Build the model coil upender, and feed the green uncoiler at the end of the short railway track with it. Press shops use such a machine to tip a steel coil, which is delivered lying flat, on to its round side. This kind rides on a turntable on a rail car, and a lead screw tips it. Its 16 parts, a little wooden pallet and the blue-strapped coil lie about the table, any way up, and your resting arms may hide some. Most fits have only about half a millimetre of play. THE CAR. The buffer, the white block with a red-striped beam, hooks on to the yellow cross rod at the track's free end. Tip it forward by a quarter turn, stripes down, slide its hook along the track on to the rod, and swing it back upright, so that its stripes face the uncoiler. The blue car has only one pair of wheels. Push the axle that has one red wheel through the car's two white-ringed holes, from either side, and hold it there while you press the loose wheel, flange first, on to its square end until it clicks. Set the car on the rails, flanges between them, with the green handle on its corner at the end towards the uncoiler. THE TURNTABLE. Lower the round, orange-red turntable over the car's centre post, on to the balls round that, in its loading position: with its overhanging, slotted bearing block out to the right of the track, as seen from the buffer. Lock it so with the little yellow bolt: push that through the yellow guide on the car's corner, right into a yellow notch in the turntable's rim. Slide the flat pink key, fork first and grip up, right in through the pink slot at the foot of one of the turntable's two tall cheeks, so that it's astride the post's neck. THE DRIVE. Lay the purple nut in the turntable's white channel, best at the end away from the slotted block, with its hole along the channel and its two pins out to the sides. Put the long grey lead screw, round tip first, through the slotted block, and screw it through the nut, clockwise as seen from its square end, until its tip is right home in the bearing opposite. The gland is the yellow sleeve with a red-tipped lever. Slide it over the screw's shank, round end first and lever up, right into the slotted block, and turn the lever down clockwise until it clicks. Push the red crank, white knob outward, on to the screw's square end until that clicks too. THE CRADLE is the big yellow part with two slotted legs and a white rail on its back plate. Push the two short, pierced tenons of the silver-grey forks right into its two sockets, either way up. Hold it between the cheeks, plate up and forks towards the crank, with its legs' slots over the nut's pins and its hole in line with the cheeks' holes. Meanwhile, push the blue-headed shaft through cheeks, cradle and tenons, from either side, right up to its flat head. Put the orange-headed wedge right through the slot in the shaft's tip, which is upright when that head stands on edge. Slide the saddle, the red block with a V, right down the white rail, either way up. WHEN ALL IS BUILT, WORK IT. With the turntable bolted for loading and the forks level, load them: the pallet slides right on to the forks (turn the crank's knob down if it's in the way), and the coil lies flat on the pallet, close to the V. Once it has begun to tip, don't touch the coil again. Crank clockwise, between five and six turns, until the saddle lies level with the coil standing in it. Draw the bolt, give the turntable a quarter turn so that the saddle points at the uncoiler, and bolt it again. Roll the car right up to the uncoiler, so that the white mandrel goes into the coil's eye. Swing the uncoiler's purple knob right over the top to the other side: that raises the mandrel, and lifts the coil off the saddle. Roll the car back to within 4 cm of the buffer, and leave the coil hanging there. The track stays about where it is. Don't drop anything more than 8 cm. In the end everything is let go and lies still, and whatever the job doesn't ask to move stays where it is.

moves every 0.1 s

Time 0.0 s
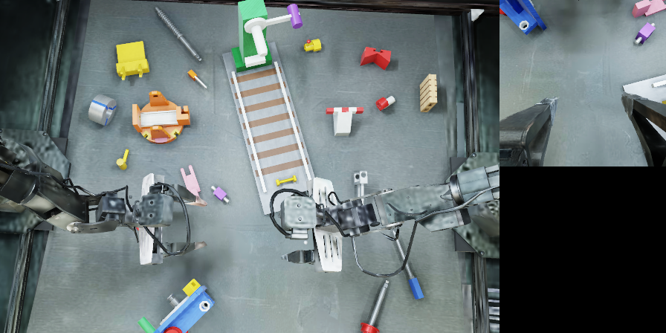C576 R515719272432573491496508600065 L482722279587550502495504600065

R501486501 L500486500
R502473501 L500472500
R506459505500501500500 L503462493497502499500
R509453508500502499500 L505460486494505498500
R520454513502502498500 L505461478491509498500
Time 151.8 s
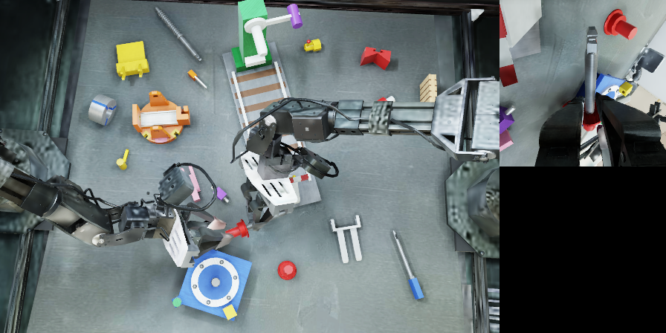C576 R503722277491575434537441428010 L493720275586550508460557572029

L504509504
L501509503
L500508503
L500508502
L500508502
L500509502
L500509502
L499509502
L499508503
L499508503
L500508502
L499508503
L499508503
L499508503
L499508503
L499508503
L499508503
L499507502
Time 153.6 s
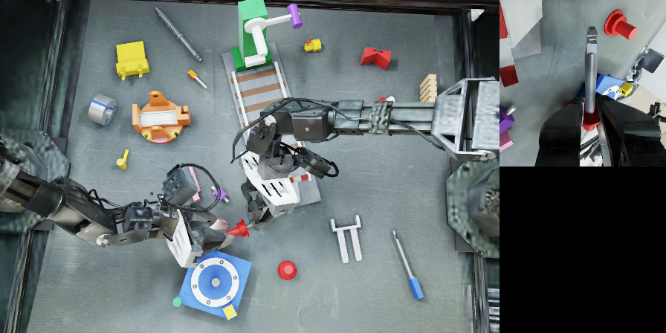C576 R503722277492575434537441428010 L494720276586550508460557572029

L499507503
L499505502
L498505502
L498505502
L498504502
L498504503
L498504503
L500502503
L501499503499500500500
L501499503
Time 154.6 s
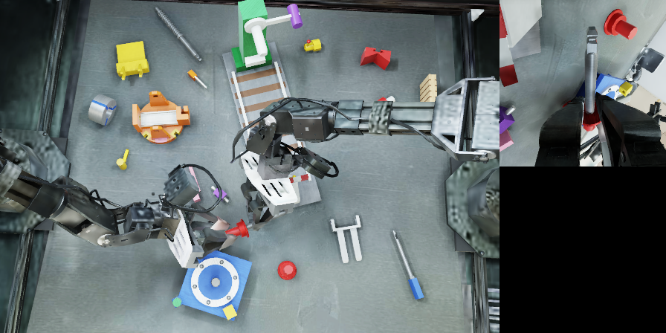C576 R503722277491575434536441428010 L495721275586550507461557572030

L500500504
L499503504501499501500
L498505504
L497506504
L498505503
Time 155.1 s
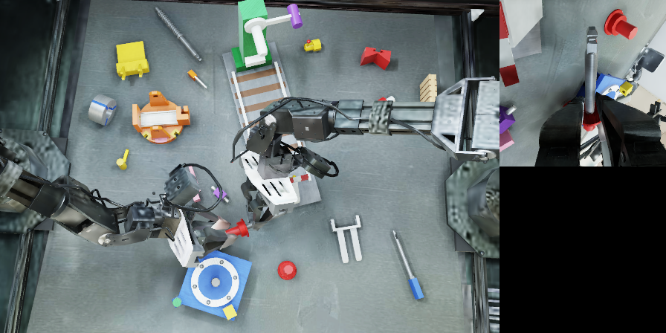C576 R503722278491575434536441428010 L495721276586550507461557572030

L498504504
L497505503
L497505503
L498504503
L498504503
L498504503
L498504503
L498504503
L498504503
L498504503
L498504503
L498503503
L498503502501499501470
L497504502501499502470
R501499496 L497505503500499502482
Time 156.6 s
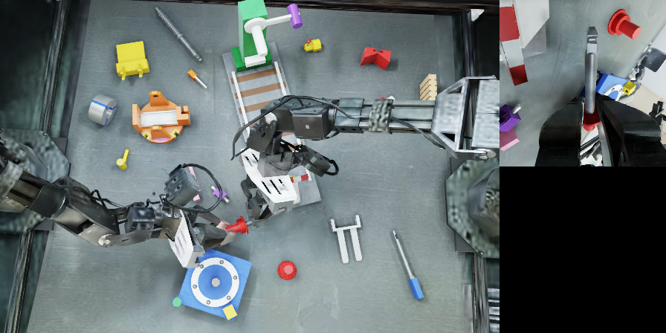C576 R503723279491575435536441427010 L495720276587549508461557573015

R500499495 L497505503500499502485
R501499495 L497505503500499502485
R501499495 L497505502500500502485
R501499496 L497504503
R501499495 L497504502
R501499495 L497505503
R501499496 L497505503
R501499495 L497506503
R501499496 L497505503
R501499496 L497505503
R501499496 L497505503
R501499495500499500514 L497505503
R501499496499499500514 L497506503
R501500496499499500511 L497505503
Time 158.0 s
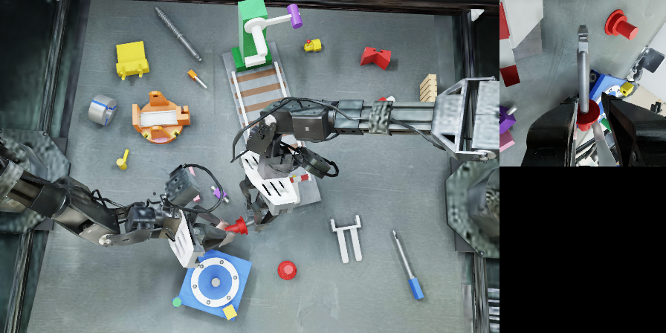C576 R503722278491575434536441428023 L495721276586550508461556573015

L498503502
L498503503
L497504503
L497503503
L498502503
L498503503
R501492506 L497503503
R501485513 L497503503
R502478519 L498502503
R502473523 L497505502
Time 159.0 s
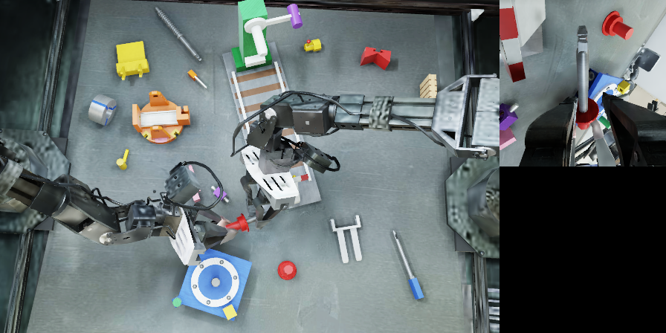C576 R504720280493574433537439429024 L496720277587549509461557573015

R500477519 L496506499
R500483513 L496506499
R499495511502502500500 L499499497
R499499510503502499500 L500497497
R499499510503502499500 L500497497
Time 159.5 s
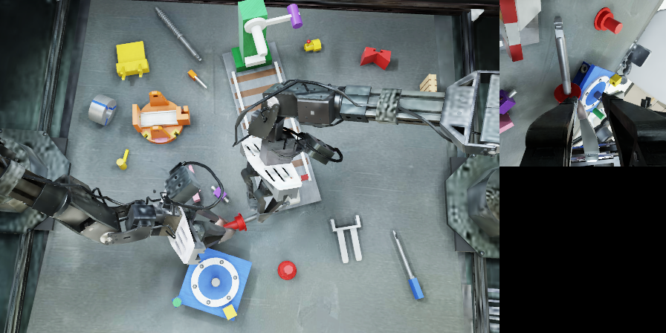C576 R504715281493573432538439430023 L494723277585552509458556572015

R499500510503502500500 L500497497
R500500510502502500500 L500497497
R500500510502502500500 L500497497
R500501510502502500500 L500497497
R500501510503502500500 L500496497
R500501511503502500500 L500497497
R500501510503502499500 L500497498
R500502510503502499500 L500497498
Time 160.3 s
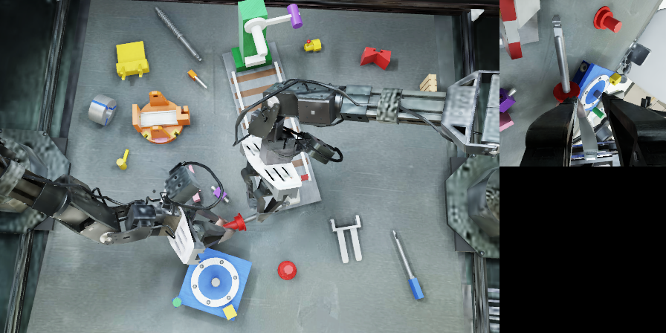C576 R504714281492573432538439430023 L494723277585552509459555572015

R500502509 L501496497
R500502511 L501496498
R500501511 L501497498
R500502510 L501497498
R500503510 L501497497
R500502510 L501497498
R500502510 L501496498
R500502510 L501497498
R500502510 L501496498
R500502510 L500497498
R501502510 L501497498
R500501510 L501497498
R504489516502501500516 L490500499502500501490
R508477522502502500516 L478503499505500503490
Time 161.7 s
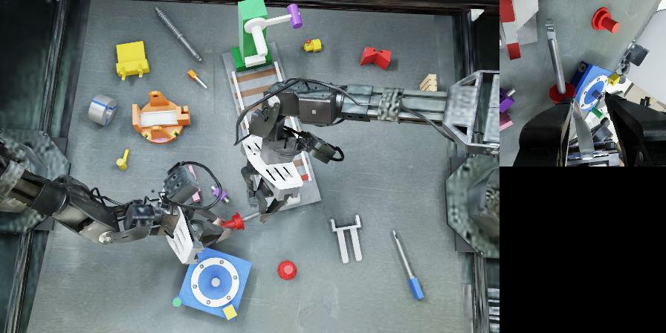C576 R505712281493573432538439430034 L492724278584553510457553573015

R507467524503501501510 L472496496505501502490
R504464523504500502500 L470488493504502501490
R502473516504495505500 L470484492503501500490
R500480511504492508500 L470483491502501500490
R497491509505488512500 L471489500506502501490
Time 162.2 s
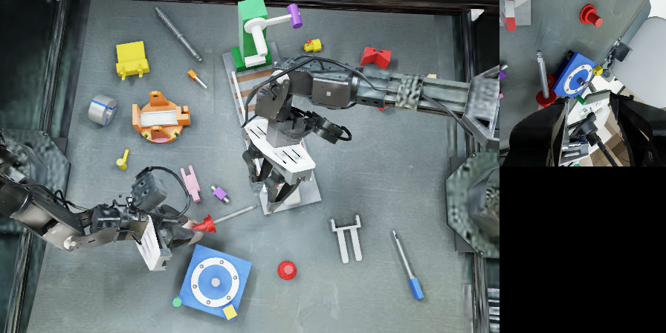C576 R507700284493573432549444434039 L479720276583554512458547578015

R496497507506487513500 L471495509510503502490
R496501505506485514500 L471498515512503502490
R496503503506485514500 L471499515512504502490
R495503503506485514500 L478501517513505502490
R495504503506485513500 L485502521515505502490
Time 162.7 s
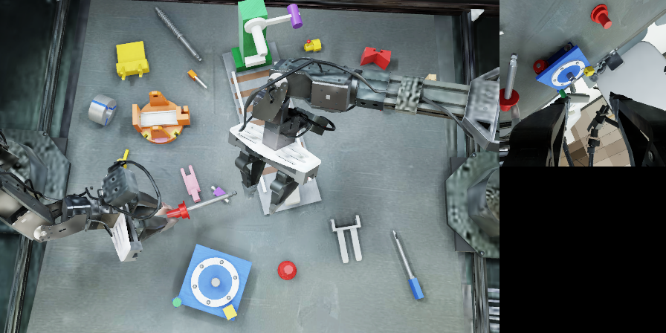C576 R505699283493575434575461447039 L468719283583554517462530588015

R495505503506484513500 L489504523516505502490
R495507504506484513500 L490504525516504502490
R495509504506484512500 L491503526516504503490
R495508504506485512500 L491504526517505503490
R495509504505485512500 L489503523515505502490
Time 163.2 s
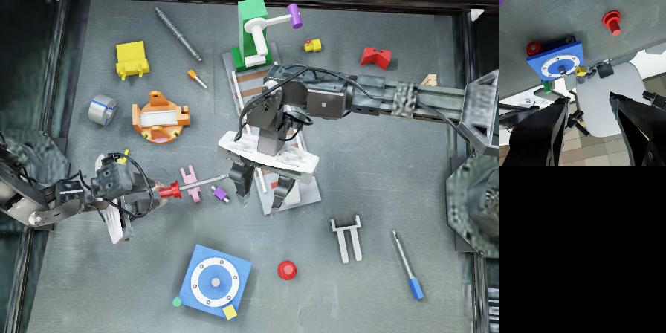C576 R504698280494577436593482468039 L464721293582551524468506595015

R495509504505484512500 L487503521514504502490
R495509504506484513500 L491501512509503501490
R495507504506484513500 L495501506505501501490
R495508503506484513500 L499501503
R494508504505484513500
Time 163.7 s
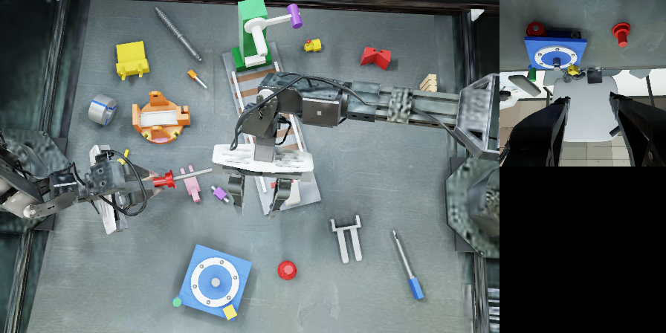C576 R503699278494578438600504495039 L462721297583549526471497596015

R494508505506484512500
R494509504506484512500 L499501501
R495509504506484513500 L499502501
R495508504505484513500
R494508505505484513500
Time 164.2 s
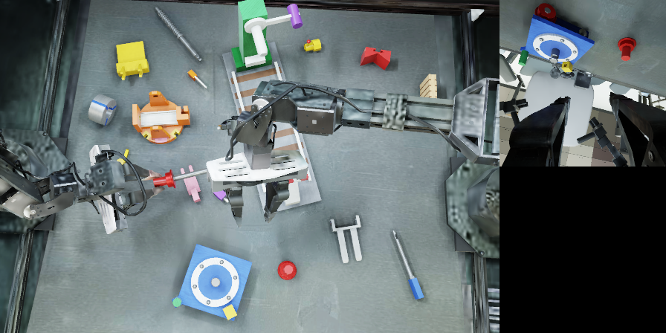C576 R502700275494580440595524522039 L462721298583549527471496596015

R494508505506484512500
R494509504506484513500
R494508504506483513500
R494509505505483513500
R494509504505483512500
